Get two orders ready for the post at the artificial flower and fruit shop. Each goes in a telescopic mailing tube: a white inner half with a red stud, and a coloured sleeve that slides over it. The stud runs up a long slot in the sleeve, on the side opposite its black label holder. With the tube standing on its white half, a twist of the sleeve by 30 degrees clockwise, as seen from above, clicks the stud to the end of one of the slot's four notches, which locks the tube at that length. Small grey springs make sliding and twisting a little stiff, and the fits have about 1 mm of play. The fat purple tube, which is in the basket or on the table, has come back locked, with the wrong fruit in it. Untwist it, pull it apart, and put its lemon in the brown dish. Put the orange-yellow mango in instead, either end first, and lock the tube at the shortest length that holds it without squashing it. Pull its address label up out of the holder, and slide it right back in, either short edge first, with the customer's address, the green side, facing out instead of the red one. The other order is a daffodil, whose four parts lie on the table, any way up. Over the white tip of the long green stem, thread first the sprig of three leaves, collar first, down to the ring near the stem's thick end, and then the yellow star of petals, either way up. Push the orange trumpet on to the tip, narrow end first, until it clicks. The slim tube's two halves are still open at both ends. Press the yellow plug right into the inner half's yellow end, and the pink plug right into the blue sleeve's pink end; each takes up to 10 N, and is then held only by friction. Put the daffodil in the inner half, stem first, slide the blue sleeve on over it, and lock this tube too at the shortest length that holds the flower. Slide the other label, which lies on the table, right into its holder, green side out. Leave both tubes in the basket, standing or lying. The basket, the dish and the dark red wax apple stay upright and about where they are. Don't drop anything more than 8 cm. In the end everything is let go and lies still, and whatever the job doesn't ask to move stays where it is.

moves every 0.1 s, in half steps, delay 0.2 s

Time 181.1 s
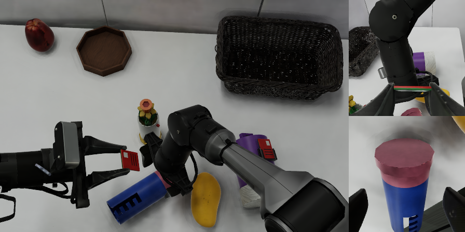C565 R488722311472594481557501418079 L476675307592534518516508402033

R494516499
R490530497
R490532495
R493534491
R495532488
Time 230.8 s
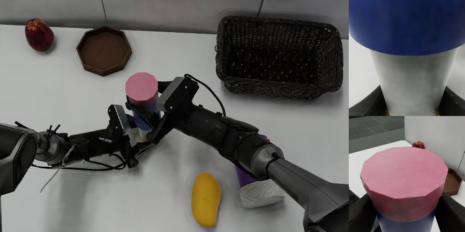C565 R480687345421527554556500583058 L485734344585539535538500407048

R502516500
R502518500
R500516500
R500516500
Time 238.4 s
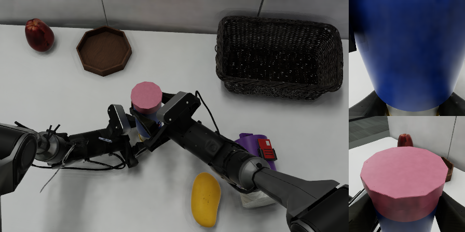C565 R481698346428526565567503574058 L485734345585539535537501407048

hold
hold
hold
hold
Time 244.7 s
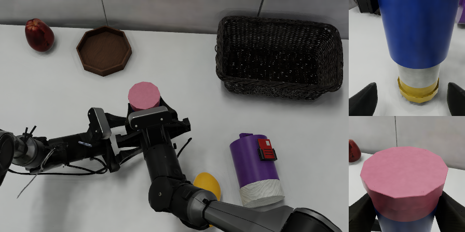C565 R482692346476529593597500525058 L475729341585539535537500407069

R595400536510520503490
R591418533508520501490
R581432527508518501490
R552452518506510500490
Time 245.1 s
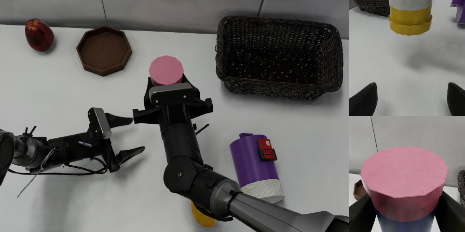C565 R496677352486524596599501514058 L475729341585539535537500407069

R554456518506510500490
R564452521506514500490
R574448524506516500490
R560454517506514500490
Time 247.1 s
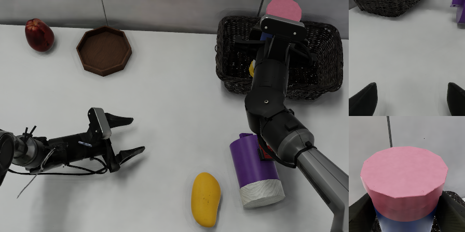C565 R548665374526525593596502472058 L475729341585539535537500407069

R554492528502510496490
R557492529502510498490
R559490531502510498490
R554490526502508498490
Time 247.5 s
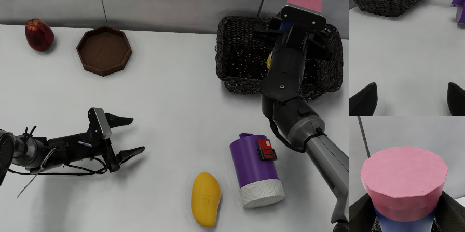C565 R558667379533526591594501465058 L475729341585539535537500407069

R546490522502506498490
R534490517502504498490
R525490516502504498490
R521490512
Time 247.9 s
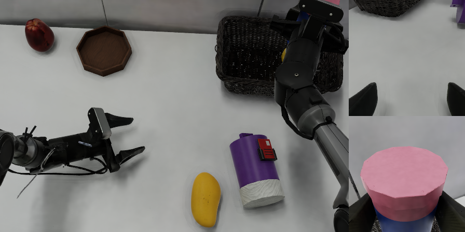C565 R567668383539526588592501460058 L475729341585539535537500407069

R517488511
R517486511502500498490
R515486511502502496490
R515486509
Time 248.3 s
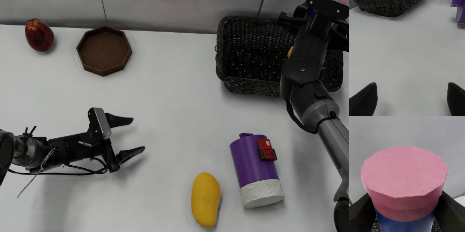C565 R571669384540527587591501458058 L475729341586539535537500407069

R515486507
R510486505
R504484504
R498482504
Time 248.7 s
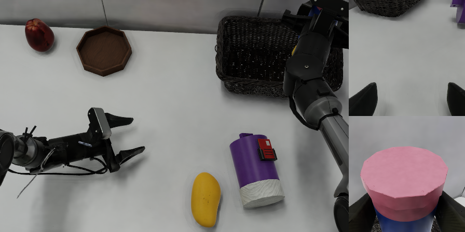C565 R574669385542527587590500456058 L475729341586539535537500407069

R496482502
R498482502
R498482502
R498484502
R500486500
R500490500
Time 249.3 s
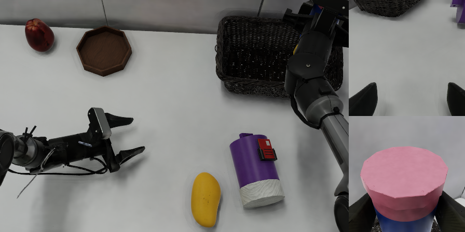C565 R573669386541527587590500457058 L475729341586539535537500407069

R502492498
R502492498
R500494498
R500496500
hold
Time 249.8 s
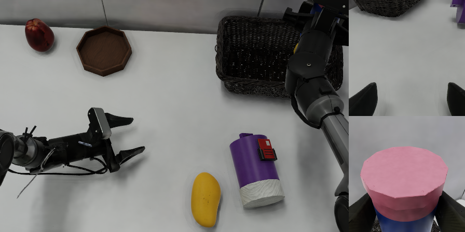C565 R573668386541526587590500457058 L475729341586539535537500407069

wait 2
R510516505500504500490
R521532508
R519554508
R513578507
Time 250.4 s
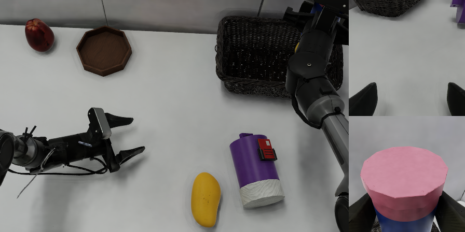C565 R574667386542525587590499457058 L475729341586539535537500407069

R504596504
R500602502
R504600500
R508596499500506500490
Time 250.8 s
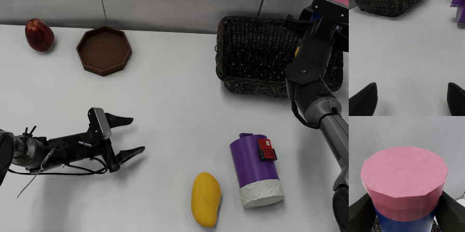C565 R575679388541525588591500458058 L475729341586539535537500407069

R510582497500508500490
R512570495500508500490
R512552495500506498490
R512538495502506498490
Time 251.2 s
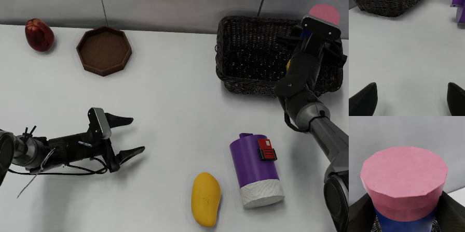C565 R575692388541526587591501458058 L475729341586539535537500407069

R513524493502506498490
R513516493502508498490
R513514493500508498490
R513512493500508498490
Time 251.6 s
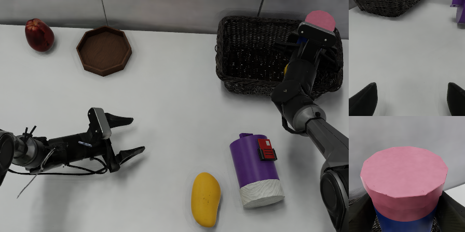C565 R574695388540526588591500458058 L475729341586539535537500407069

R513512493500508498490
R513512493500508498490
R511512493500506498523
R505510494500504500523
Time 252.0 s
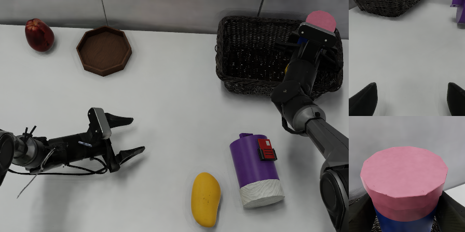C565 R575695388542525587590500457058 L475729341586539535537500407069

R502510496498502502514
R496516498
R496518498494498502500
R496516498
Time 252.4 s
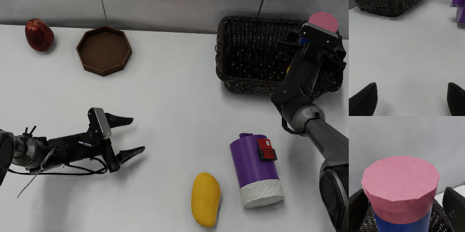C565 R577694387545523587589499454079 L475729341586539535537500407069

R494516499
R489502487
R484486475
R479468462
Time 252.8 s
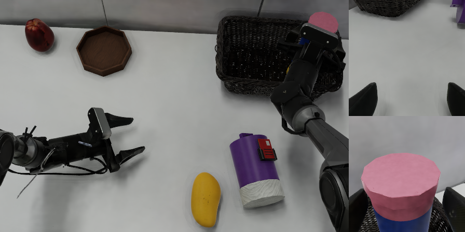C565 R577695387544525586589500454079 L475729341586539535537500407069

R470454454
R474456458
R485464463
R482480477500494500500
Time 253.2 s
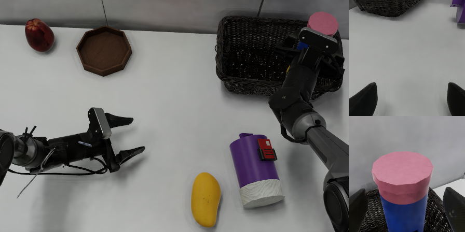C565 R572689380543526586589501455079 L475729341586539535537500407069

R473490490498486504500
R471492490499482508500
R467490487497480512500
R475478464497478518500
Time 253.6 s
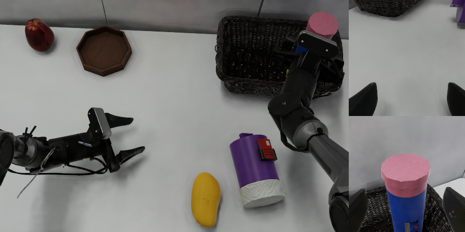C565 R570687377539528588591503459079 L475729341586539535537500407069

R479466444496476522500
R484462429496476526506
R490464423496480528506
R492470426496482526500
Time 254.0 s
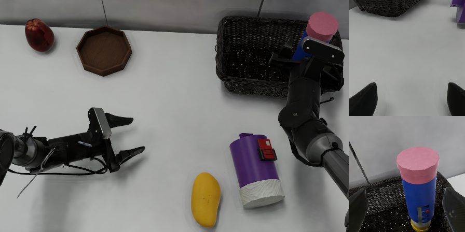C565 R565682369523534591594514470081 L475729341586539535537500407069

R486476425494482527500
R480480423494480527500
R480486433494482523500
R472492434490478525506
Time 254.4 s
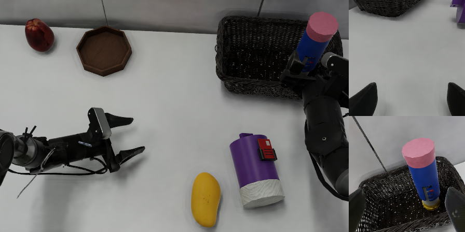C565 R563677355508539592593530479084 L475729341586539535537500407069

R464496431486476525506
R470498448488480519500
R470504454485482515500
R468508454483480513500
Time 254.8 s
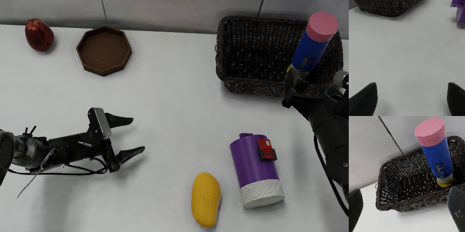C565 R558675344492544590589544487089 L475729341586539535537500407069

R468510456483480511500
R471512462483482509500
R475512468485486507500
R478514472484488505500
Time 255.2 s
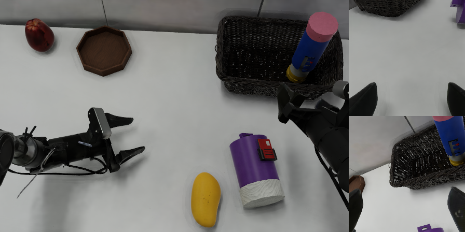C565 R553676338479550584587549492089 L475729341586539535537500407069

R482514475484488503505
R484514475484488501505
R484512477484488499500
R484508481484488499500
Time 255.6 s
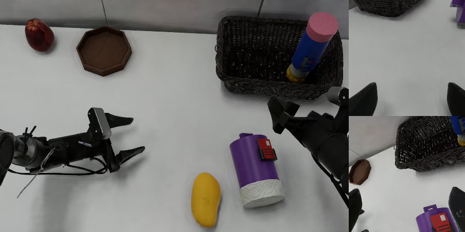C565 R549679333472557577585552492093 L475729341586539535537500407069

R487506483486488499500
R487506483484488499500
R489510483482488497500
R491512483480490496500
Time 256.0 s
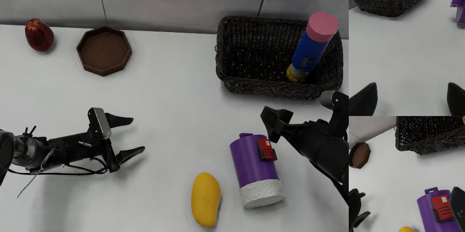C565 R546681329466564569585552493093 L475729341586539535537500407069

R490520481477488494505
R490526479475488492505
R490532477471486490500
R492536477467484489500
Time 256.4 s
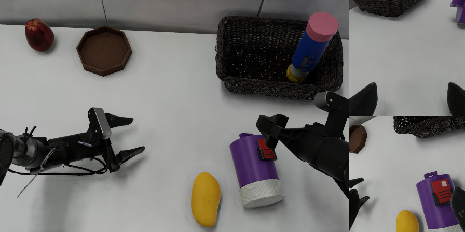C565 R545684325464572559586550492098 L475729341586539535537500407069

R494540476465482485500
R496544474462482481500
R500546476462482477500
R502548476462482475500
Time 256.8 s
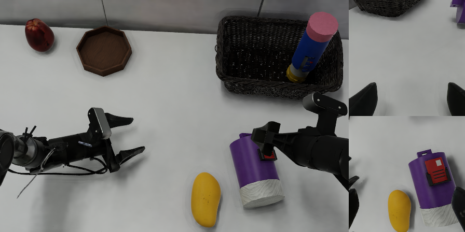C565 R544690320464584540590542490098 L475729341586539535537500407069

R504550480462480473500
R506552481464478473500
R504554482465476471500
R505556484465476471500
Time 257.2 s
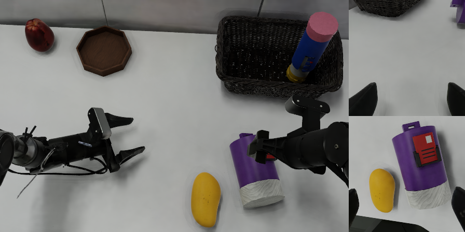C565 R544698316473595517596528493098 L475729341586539535537500407069

R503558484467474471500
R503556484472474472500
R501540488480480480500
R501534490485484485500
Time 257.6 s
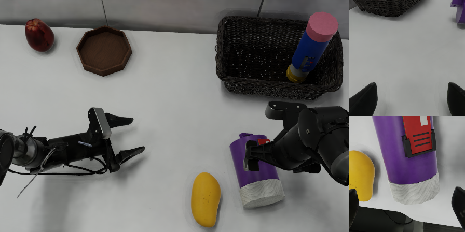C565 R544707312487599497599513504098 L475729341586539535537500407069

R501530492487486487500
R499528492487486489500
R500524494489486489500
R500516498493490493500
